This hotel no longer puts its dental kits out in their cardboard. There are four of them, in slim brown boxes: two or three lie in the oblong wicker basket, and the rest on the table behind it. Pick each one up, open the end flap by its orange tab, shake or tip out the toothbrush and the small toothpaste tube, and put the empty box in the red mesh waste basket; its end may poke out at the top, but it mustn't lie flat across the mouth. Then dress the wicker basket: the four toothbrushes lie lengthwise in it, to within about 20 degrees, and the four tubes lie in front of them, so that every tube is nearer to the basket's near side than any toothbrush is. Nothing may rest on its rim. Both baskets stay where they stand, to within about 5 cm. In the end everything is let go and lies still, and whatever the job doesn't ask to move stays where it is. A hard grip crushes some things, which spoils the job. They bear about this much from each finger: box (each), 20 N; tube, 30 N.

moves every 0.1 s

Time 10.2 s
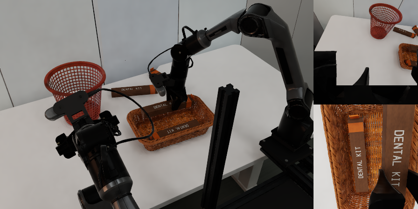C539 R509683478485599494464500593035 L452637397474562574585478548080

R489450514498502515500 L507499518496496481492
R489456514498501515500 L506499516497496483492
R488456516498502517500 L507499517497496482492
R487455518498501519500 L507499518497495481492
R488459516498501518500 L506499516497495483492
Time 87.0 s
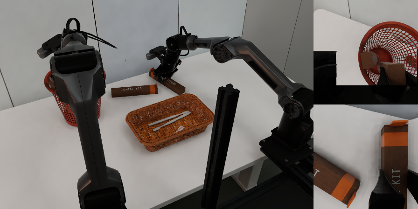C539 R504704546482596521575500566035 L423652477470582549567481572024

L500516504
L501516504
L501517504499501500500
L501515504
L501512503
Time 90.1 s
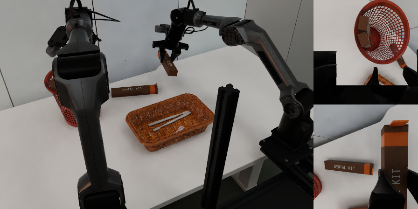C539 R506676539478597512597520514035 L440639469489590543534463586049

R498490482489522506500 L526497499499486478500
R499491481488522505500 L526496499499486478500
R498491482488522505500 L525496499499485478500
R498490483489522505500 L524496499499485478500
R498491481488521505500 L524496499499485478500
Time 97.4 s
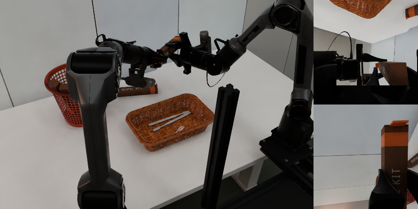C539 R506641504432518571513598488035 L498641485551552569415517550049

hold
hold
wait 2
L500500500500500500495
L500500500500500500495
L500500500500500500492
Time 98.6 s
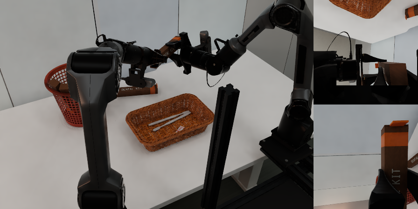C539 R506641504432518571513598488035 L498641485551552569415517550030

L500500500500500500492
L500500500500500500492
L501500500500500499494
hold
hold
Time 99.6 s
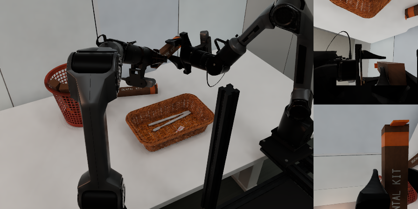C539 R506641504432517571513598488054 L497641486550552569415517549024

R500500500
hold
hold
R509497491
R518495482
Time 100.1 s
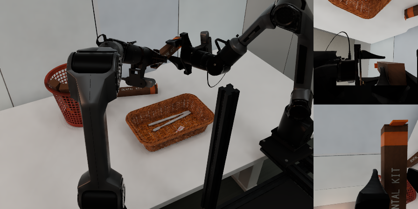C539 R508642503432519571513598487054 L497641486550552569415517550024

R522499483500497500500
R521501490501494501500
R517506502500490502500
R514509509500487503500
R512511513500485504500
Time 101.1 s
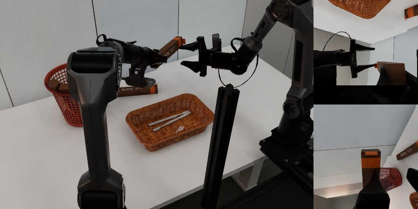C539 R518650508416519551514598486054 L497641486550552569415517550024

R503499523502498502500
R506498523
R508499522
R509499522
R508499522
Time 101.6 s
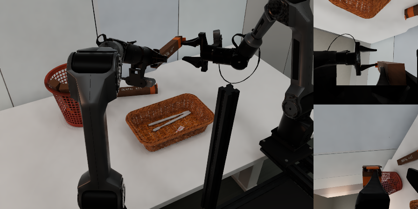C539 R521650518415518550513598487054 L497641486550552569415517549024

R508499524
R502500524
R497501523
R489503519
R485503515
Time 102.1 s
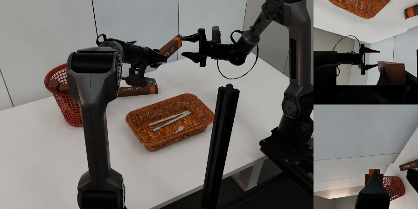C539 R520651526415516550511599487054 L497641486550552569415517549024

R490503516
R496503518
R505502517
R510501513
R512501510
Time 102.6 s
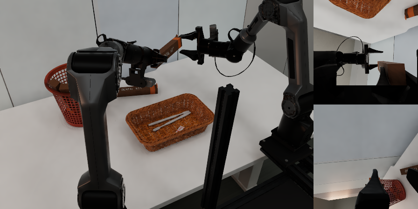C539 R520651532415516550511598487054 L497641486550552569415517550024

R510501508
R509500507
R509499506
R509498506
R508498506
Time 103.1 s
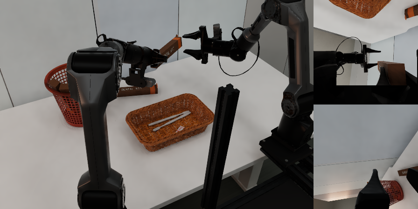C539 R523652534415518550512598486054 L498641486550552569415517550024

R505497504
R502497503
R500497502
R500496502
R500497502
R500497501
R500498501
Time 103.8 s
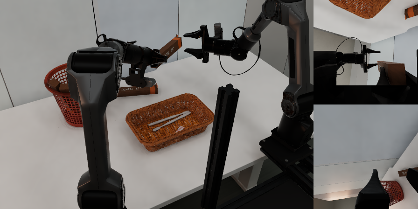C539 R524652535415517550512598487054 L498641486550552569415517550024

hold
hold
hold
hold
R499502500504501494512 L498511489502505502500
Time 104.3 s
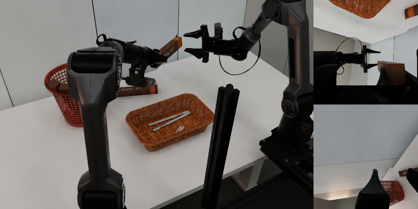C539 R524651535415516550512599487057 L498642485551552569415517550024

R496504500508501488512 L496521479504510505500
R497505500509502487507 L496520478505511505500
R495503500510502486500 L494520477506511506500
R495501500510502486500 L493520475507512506500
R496502500510501486500 L493520475506512506500
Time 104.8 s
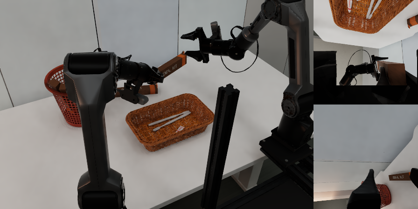C539 R523654535419525553528596498066 L497652475557554562424506564024

R495502500510501486500 L493522474506513506500
R495502500510501485500 L493523473507513507500
R495501500510501486500 L494522474506512506500
R495501500510500485500 L494524473507513507500
R495502500510500485500 L494525472507514507500
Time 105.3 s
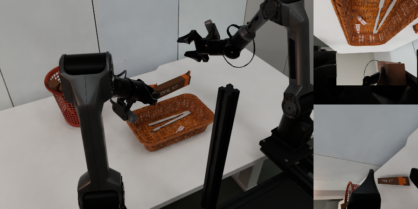C539 R521656534423532555544589509066 L495661465562556556436495576024

R495502500509500486500 L494525474506513506500
R495502499509499484500 L495528473505513507500
R494502499510498482500 L495531472505513509500
R495501499508499485500 L496526477503510507500
R495502499508498484500 L501522484502508511500
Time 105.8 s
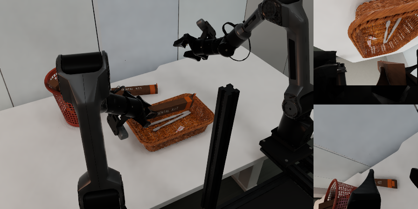C539 R519659534430542558563575521066 L493672453565559548454481586024

R495503499509497482500 L506519488500505515500
R493504498510496479500 L508514492498503519500
R492505498510495478500 L508508495497502521500
R492505497509494478500 L506499500496501518500
R492506498508493478500 L504492505497500516500
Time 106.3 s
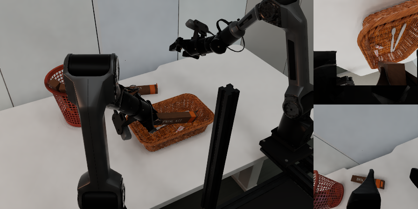C539 R516661534438552559578552535066 L497676450551575542465474590024

R493508497507492477500 L503489507497499515500
R492510496506491477500 L503488507498499514500
R492512495505490477500 L503488507498499514500
R492513495504489477500 L503487507498499514500
R492513495503488478500 L504486508498499515500
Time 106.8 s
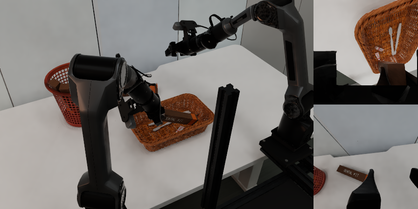C539 R512664534448564557583524550066 L500672451537585537472472592024

R492513495502488478500 L504485507497499515500
R492513494501486478500 L503489505498499510500
R491513494500484478500 L500495503499499505500
R491513493498483480500 L498499502
R491513492497482481500 L499499503
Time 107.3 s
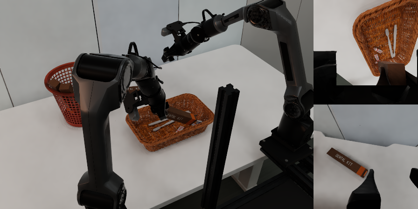C539 R509668534456576549575500566066 L501669452527590534474473593024

R491512491497481482500 L499499503
R490512490496480484500 L499499503
R490512490495479485500 L500499503
R490512490494478487500 L500499503
R490512490494478489500 L500499503
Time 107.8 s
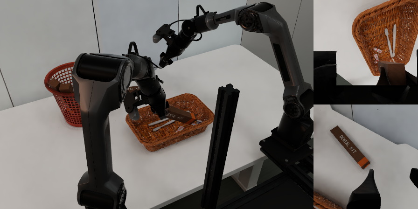C539 R505672533461585536555490583066 L501669452528590535474472593024

R491511490493477490500
R492511491493477492500
R493510492493476493500
R493510492493476495500
R493509491493475497500
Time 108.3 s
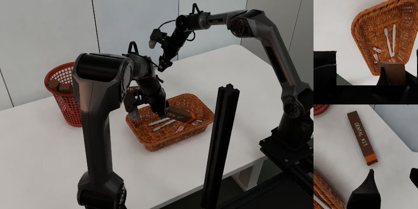C539 R501676532461590517525492597066 L501668453528590535474472592024

R493508490493475499500
R493508490493475500500
R493509490494481501500
R493510491495488501500
R494510492496493500500
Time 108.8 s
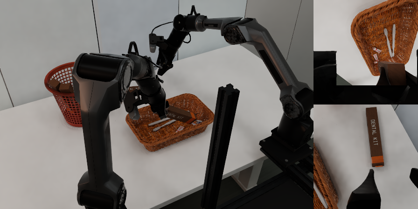C539 R498681530458591500496498600066 L501669453527590535474472592024

R494508493497495500500
R495506493497496500500
R495506493497496501500
R495506492497496501500
R495505492497496501500
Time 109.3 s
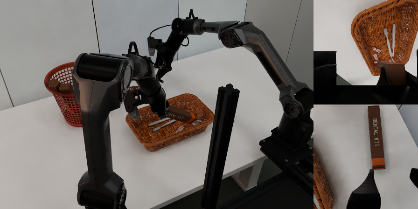C539 R497684531458591499493498600066 L501669453527590535474472592024

R496502493497497500500
R497500493498498500500
R498498493
R499498493
R499499492497498500500
R499499492497498500500
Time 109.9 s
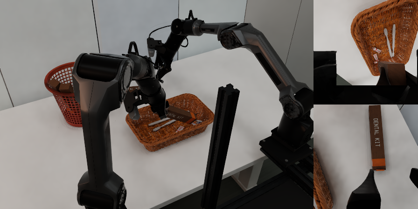C539 R496685531458591498491498600066 L501669453527590535474472592024

R499499493
R499498495
R499499496
R499499498
hold
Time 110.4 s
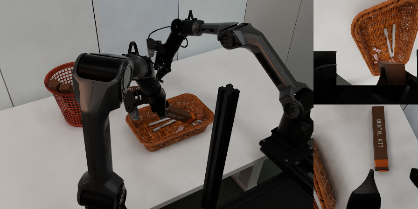C539 R496685529457590496490500600066 L501669453527590535474472592024

hold
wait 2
R495513499500499500500 L497504498501500497500
R490527498500497500500 L495508497503500494500
R488532498500497500500 L495510496504501493500
R487534498 L495509496504501491500
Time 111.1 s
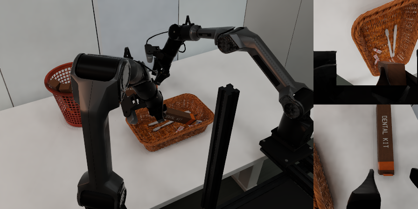C539 R494692527459591493487502599066 L499671452532587537473471592024

R486530501 L495508496505500491500
R486525503 L495508496505500490500
R487521503 L495509495506500490500
R488519504 L495509496506501490500
R487519504 L494510495506501490500
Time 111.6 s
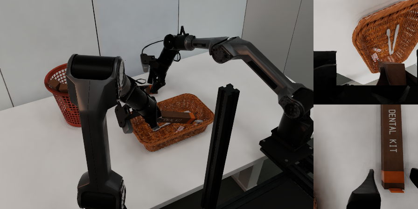C539 R489701527458590493485501599066 L497675451543579544469467589024

R491513504 L493510496504501489500
R496509502 L493511495504502487500
R500504502 L492509496502504483500
R501503502 L491507498502505481500
R501503502 L489503506501503483500
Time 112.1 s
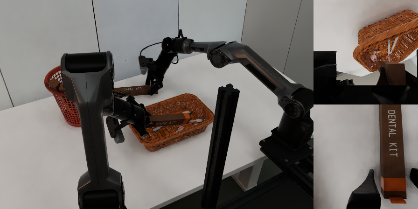C539 R487703527457590493486500599066 L491680451556570545465470589024

R501503502 L488500513501501486500
R501503502 L485495526501498491500
R501502502 L483493533501496495500
L490493523501496497500
L495492518498496500500
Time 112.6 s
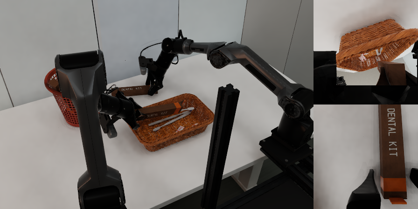C539 R487704528458590494487500599066 L484680461559565548459472587024

L497491516496497503500
L501488513492497507500
L506486508490498510500
L510483503490499511500
L510481502491499511500
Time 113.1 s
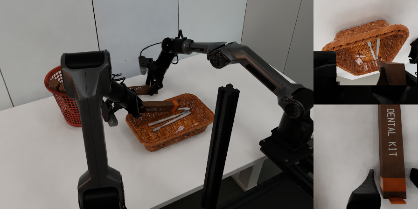C539 R487703528458590494487500599066 L484677466549576542459477588024

L509481502491499512500
L508481502490498512500
L508480501489499513500
L508479498488499513500
L496484491491500511500
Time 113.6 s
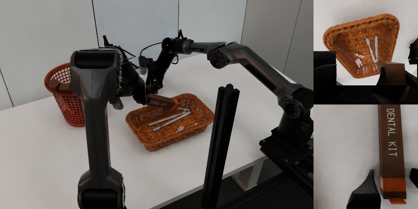C539 R487703528458590494487500599066 L487670469535587534461481590024

L484490484493501509500
L473496478497502506500
L465495476500502504500
L461496474501503503500
L461497474501504503500
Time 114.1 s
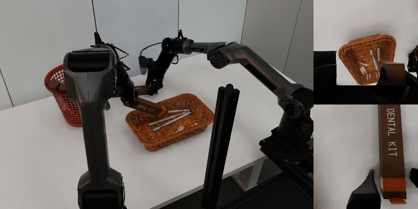C539 R487703528458590494487500599066 L475668461526592529464482591024

L463496475502504502500
L464496475502504502500
L472487477502503502500
L480478479501502502500
L489468482501501503500
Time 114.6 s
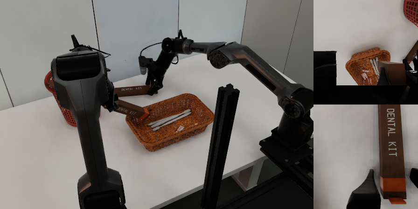C539 R487703528458590494487500599066 L461664455523592532467476591024

L494467483500501504500
L496468487500500504500
L498478491
L500482492
L501483492499501501500
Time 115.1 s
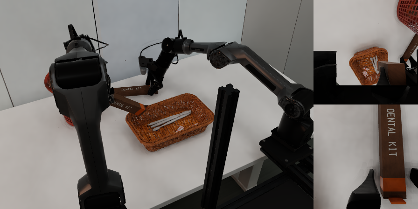C539 R487703528458590494487500599066 L459656451519593532468475591024

L501482493
L500484493500501501500
L501486493
L501487493500500501500
L501487494
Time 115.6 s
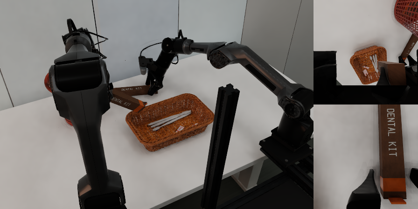C539 R487703528458590494487500599066 L458650450518593532468474591024

L501487494500500502500
L502489494
L503492495
L503494495
L503495496
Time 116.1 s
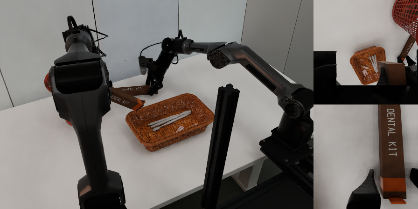C539 R487703528458590494487500599066 L458648450516593532468474591024

L503496496
L503496496
L503496497
L502498498
hold
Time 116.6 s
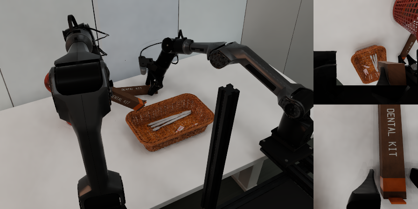C539 R487703528458590494487500599066 L459647449516593532469474591024

hold
hold
R500500500500500500495 L495493502504505505500
R500500499500500500495 L489486505507511510500
R500500500500500500492 L485480508510515513500
R500501500500500500492 L483478510512517515500
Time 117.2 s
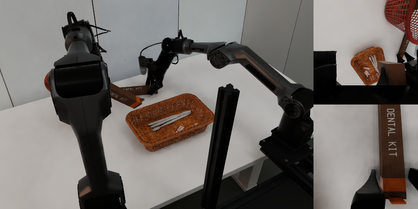C539 R487703528458590494487500599058 L456643450512592536481466592024

R500501499500500500492 L482477510513516516500
R500501499500500500492 L481477511513516516500
R500501499500500500492 L480476512513516516500
R500500499500500500492 L480476513513516517500
R500499500500500500492 L480476512514516517500
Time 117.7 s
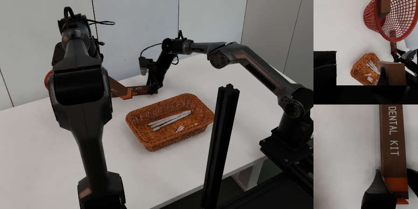C539 R488704528458591494487501599045 L451636453505588547508453588024

R500499500500500500492 L480476512514516517500
R499498501500500500492 L480475512514516516500
R499498501501500500492 L481476512513516516500
R499498501501500500495 L482475512513516516500
L483474513514516516500
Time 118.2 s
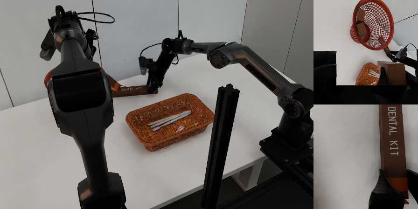C539 R488704528458591494487501599035 L444626456499579561541445572024

L482473513514516516500
L482473513514516515500
L482473514513515515500
L482473514513515516500
L479478521510513516500
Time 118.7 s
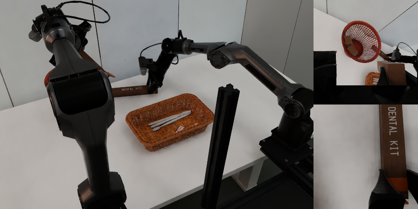C539 R488704528458591494487500599035 L438617460499569573567446551024

L476484528506511516500
L473495536500506514500
L472503540496503513500
L474508536494501511500
L477516534492500510500
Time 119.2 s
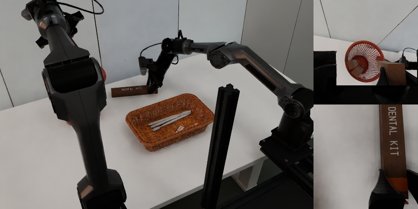C539 R488704528458591494487500599035 L428614472493568573580460545024

L480520535491499509500
L483520530492499507500
L486529526492499506500
L488536523493499505500
L491532518495499504500
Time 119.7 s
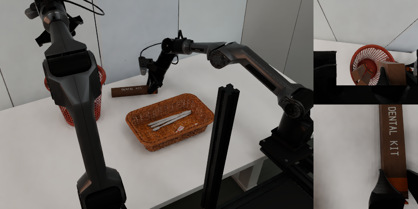C539 R488704528458591494487500599035 L422624484485575564583474549024

L493535515496499503500
L494537514497499503500
L496537512498499503500
L497544512497499502500
L497544511497500502500
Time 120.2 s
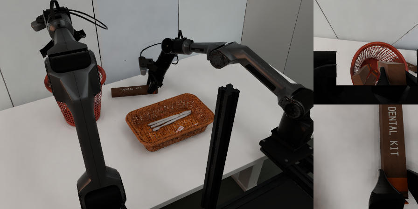C539 R488704528458591494487500599035 L421637487482578560583480551024

L497542511497500502500
L497530508
L498525507
L498523507500500501500
L498523507
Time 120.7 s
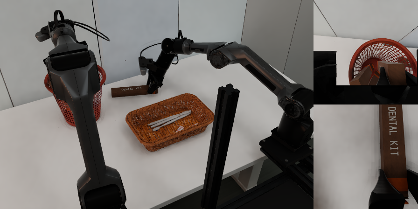C539 R488704528458591494487500599035 L420646489481579558584482552024

L499522506499500501500
L499520505
L499517504
L499516504499500500500
L499516504
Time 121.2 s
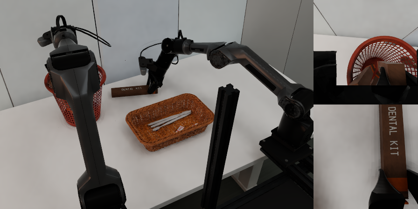C539 R488704528458591494487500599035 L420652490480580557584484552024

L499516504
L499513504
L499510504
L500509503
L500508502
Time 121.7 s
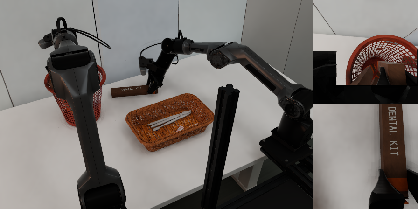C539 R488704528458591494487500599035 L420654491480580556584484552024

L500507502
L500507502
L500506502
L500504501
L500502500
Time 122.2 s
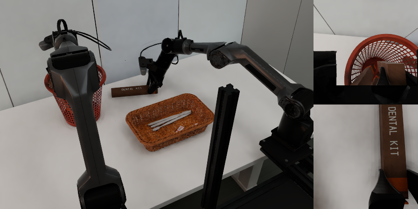C539 R488704528458591494487500599035 L420656491480580557584484552024

hold
hold
hold
hold
R503486497500500500495 L500500500500500501527
R506472494499500500506 L500500500500499501527
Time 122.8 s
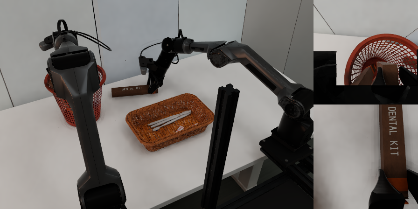C539 R488702527459591494487501599035 L420656491480580556584484552041

R508460493 L500500500500500500516
R506469495
R509463491499500503500 L505481487
R512457486498499505500 L509463474
R514450482497499512500 L513454467500498497500
